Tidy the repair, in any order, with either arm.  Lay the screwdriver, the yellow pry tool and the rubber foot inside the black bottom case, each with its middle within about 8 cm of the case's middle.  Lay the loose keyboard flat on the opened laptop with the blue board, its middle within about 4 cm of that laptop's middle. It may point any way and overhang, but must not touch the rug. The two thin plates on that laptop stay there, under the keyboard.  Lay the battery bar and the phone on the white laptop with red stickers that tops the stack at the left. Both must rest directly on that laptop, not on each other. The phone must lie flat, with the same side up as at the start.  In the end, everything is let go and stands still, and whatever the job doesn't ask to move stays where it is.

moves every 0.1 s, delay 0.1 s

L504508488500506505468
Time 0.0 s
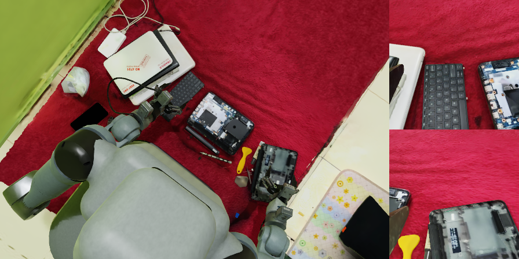C588 R588795218529560575593501462102e529698097 L486793299561558553568496427102e375715205

L507515477499511509468
L511517471498519513476
L512516472499524515493
L512513475500527514500
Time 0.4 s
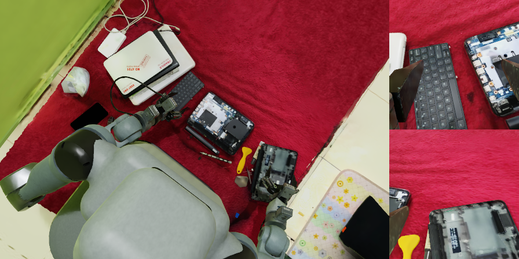C588 R588795218529560575593501462102e529698097 L488801288560571537548505412070e371716216

L512514473498527512500
L512515474498528510500
L512516474499529509500e499506569
L509518474498530507500e504504568
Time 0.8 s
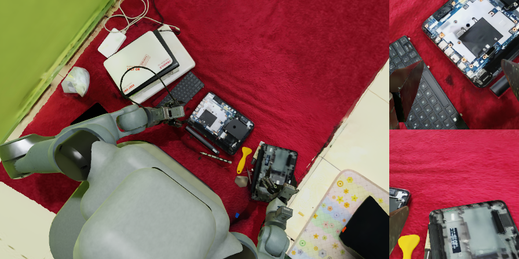C588 R588795218529560575593501462102e529698097 L492807276558581510509506401070e368718240

L509518473497531505500
L509519475498531502500
L509518476497530500500
L508520475496529498500
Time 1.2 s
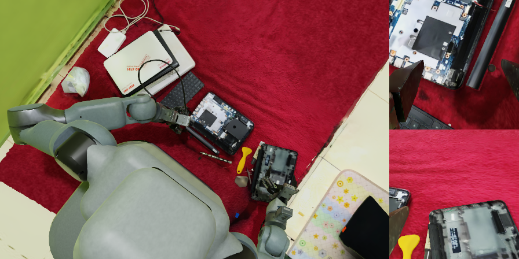C588 R588795218529560575593501462102e529698097 L496814263553583480464501407070e373721261

L508520476496529496500
L506520478497521497500
L507518481499513498500
L504511487499506499500
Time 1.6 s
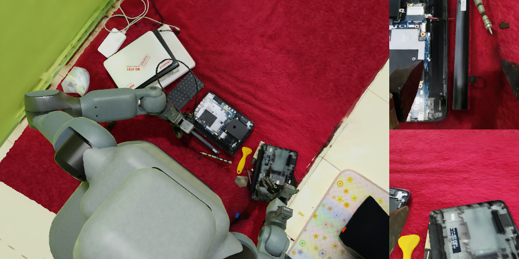C588 R588795218529560575593501462102e529698097 L499821253548579461437500422070e380725270

L501504496
hold
hold
hold
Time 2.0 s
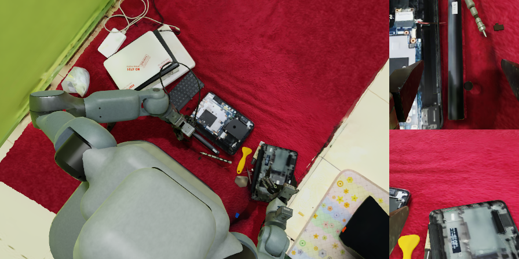C588 R588795218529560575593501462102e529698097 L500822252547578460436500423070e382727270

L508515496500500500461
L514530491500500500461
L517543486500500501471
L516550487500500501489
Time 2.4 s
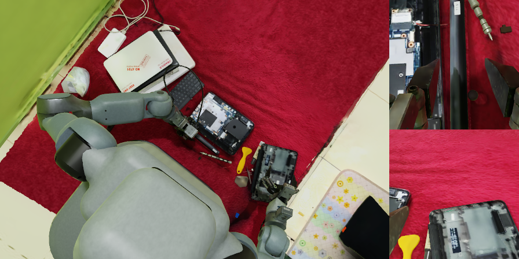C588 R588795218529560575593501462102e529698097 L505832249548578460436500423034e388732268

L512540490
L505529495
L502517499
L502510499
